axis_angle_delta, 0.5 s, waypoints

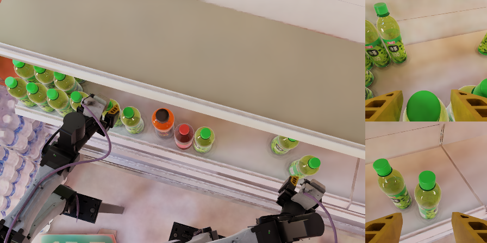R 239 -453 249, 82 -26 -51, -31 -95 -1, 50. L 321 163 207, 87 -23 -43, -25 -97 0, 49. Camera 56 -145 1495, 21 6 -98, 28 -96 0

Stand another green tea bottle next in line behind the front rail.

right gripper: 5.0
left position: -0.1 0.2 -0.9; rotation: -0.18 -0.18 0.97 0.7; gripper: 4.6
